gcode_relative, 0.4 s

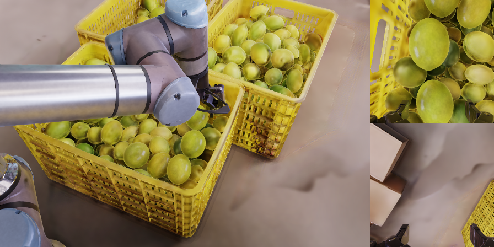R 378 -451 421, 47 1 -88, -1 100 0, 88. L 419 121 221, 11 -7 -99, -5 100 -7, 82. Camera -121 9 828, 63 16 -76, 26 -97 1

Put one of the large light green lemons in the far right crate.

T2 G91 G1 X1.0 Y-2.9 Z-8.7 A-0.1 B0.1 C0.1 S42.6
